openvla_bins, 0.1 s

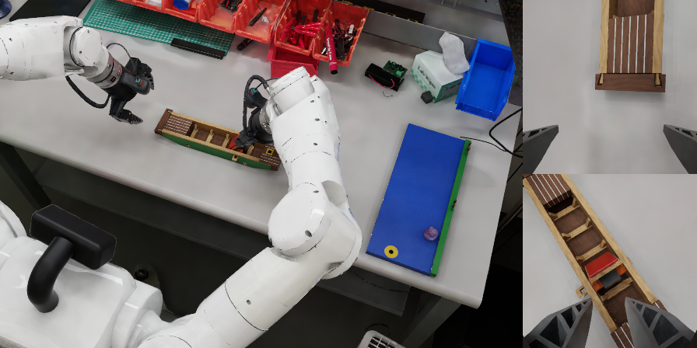R -18 -82 1294, -32 17 93, 78 -51 36, 25. L -289 -174 1374, 31 30 90, -30 93 -21, 81. Camera 1181, 0 -51 -86

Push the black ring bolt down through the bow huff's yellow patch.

137 134 125 127 137 138 75 128 128 128 128 128 128 250
